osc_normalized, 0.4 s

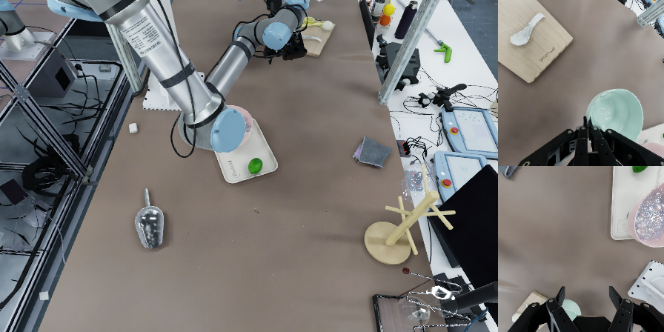R 482 -69 244, -10 29 -95, -94 -33 0, 88. L 463 223 175, 9 -26 -96, 32 -91 28, 5. Camera 421 -1126 1005, -4 57 -82, 100 6 0

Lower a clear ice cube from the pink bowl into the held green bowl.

[0.001, -0.003, 0.001, 0.000, 0.000, 0.000, -1.00, 0.083, 0.285, -0.353, 0.000, 0.000, 0.000, 0.99]
